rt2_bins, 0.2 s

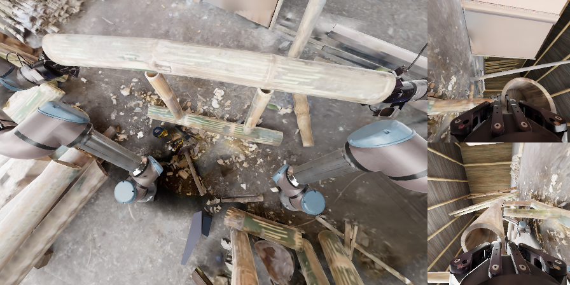R 408 -513 486, -19 98 6, -2 6 -100, 12. L 554 625 472, 33 -94 10, 1 11 99, 13. Camera 82 7 969, 25 3 -97, 5 -100 -2

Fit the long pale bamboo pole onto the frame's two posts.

0 127 128 126 128 129 128 254 127 128 126 128 128 128 255
